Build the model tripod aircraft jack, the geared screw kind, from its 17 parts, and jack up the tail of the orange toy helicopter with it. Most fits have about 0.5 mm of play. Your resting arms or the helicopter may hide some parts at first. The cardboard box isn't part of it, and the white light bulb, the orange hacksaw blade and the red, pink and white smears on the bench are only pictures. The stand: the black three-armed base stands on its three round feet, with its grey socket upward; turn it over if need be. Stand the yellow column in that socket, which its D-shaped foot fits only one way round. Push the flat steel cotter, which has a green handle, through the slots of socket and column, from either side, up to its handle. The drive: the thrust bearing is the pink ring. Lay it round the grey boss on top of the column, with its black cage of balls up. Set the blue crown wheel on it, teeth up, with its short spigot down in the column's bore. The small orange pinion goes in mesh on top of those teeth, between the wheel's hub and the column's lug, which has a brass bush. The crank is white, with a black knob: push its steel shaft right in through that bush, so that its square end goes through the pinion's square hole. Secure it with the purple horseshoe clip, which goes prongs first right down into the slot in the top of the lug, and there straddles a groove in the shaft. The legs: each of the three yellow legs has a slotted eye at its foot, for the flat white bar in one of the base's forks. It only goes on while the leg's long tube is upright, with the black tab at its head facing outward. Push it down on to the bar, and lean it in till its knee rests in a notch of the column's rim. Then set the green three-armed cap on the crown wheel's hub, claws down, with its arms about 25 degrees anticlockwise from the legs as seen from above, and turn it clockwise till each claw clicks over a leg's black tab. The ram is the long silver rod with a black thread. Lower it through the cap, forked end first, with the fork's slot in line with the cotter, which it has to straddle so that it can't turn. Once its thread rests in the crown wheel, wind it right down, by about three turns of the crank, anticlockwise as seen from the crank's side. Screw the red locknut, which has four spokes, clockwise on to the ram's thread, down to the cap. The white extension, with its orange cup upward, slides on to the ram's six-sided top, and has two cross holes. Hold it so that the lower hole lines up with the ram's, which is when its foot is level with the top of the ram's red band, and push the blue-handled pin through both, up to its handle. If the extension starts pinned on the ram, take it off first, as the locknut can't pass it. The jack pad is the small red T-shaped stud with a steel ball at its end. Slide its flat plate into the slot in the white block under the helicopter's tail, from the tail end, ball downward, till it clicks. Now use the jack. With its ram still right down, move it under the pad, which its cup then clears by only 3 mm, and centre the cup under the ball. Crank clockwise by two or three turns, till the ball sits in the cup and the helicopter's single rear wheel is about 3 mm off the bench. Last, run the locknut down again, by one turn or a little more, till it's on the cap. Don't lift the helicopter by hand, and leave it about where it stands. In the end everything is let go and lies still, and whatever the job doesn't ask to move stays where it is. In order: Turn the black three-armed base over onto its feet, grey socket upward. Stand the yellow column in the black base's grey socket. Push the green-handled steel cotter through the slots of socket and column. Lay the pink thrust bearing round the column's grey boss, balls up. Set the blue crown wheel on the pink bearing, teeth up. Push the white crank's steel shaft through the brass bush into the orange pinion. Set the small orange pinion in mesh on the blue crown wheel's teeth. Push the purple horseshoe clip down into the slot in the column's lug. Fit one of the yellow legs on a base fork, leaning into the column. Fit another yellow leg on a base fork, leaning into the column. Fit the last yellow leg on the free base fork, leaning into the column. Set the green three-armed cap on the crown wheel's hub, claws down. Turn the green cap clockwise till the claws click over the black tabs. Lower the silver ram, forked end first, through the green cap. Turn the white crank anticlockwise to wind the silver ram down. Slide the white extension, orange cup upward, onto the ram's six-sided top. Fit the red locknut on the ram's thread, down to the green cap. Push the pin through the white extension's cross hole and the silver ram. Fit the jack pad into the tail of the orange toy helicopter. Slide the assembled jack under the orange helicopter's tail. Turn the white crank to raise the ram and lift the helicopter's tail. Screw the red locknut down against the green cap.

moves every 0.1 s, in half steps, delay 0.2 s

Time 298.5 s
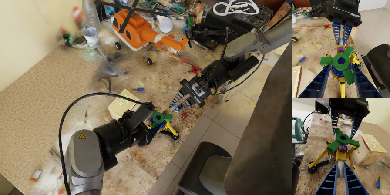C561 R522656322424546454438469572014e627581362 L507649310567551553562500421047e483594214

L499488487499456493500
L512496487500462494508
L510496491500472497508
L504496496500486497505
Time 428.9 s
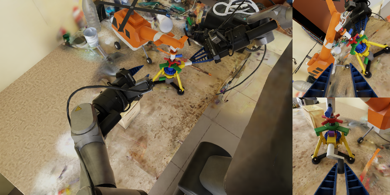C561 R551660383415551486480495598014e637571361 L499636354557517580551570449037e484593244

R508510464
R508498464
R506490465
R506480468
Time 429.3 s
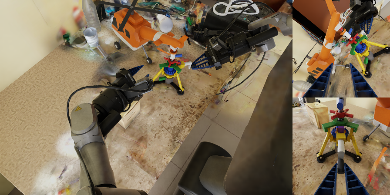C561 R552663377415551486480494598014e638573359 L499636354557517580551570449037e484593244

R505474472
R504468483
R502464490
R501470499
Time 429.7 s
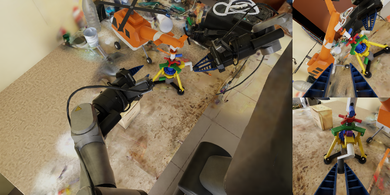C561 R553660372415551486481495598014e642569357 L499636354557517580551570449037e484593244

R500478503
R500490503
R499496501
hold
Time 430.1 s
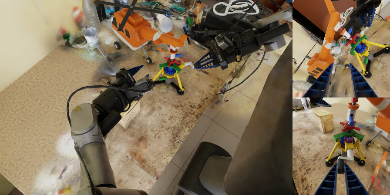C561 R553654371415551486480494598014e644564357 L499636354557517580551570449037e484593244

Re503506492
R500504497
R500510494e497506500
R500520497e491514502
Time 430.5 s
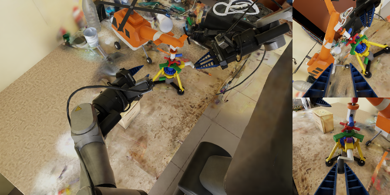C561 R553654371415551485480495598014e644564357 L499636354557517580551570449037e484593244

R499530499
R495530507
R495528512
R493522522
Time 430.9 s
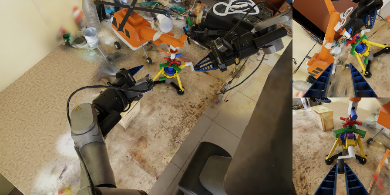C561 R553659371415551486480494598014e643568356 L499636354557517580551570449037e484593244

R491518526
R491512529
R491506532
R491496532
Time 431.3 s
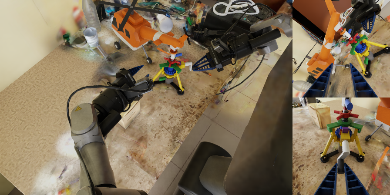C561 R552663375415551486480495598014e639572358 L499636354557517580551570449037e484593244

R491490532
R493486522
R495486515
R497492508
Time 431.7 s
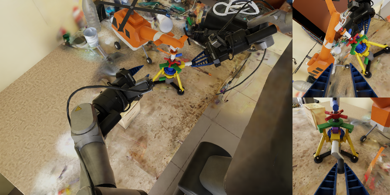C561 R551662380415551486480495598014e637573360 L499636354557517580551570449037e484593244

R497496505
R497498503
hold
hold
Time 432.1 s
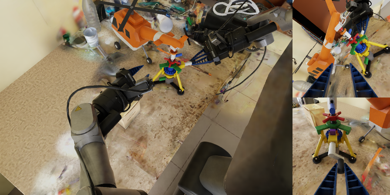C561 R551661382415551486480495598014e636572361 L499636354557517580551570449037e484593244

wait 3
R499498499500500500514
R499498499500500500514
R500500500500500500511
hold
hold
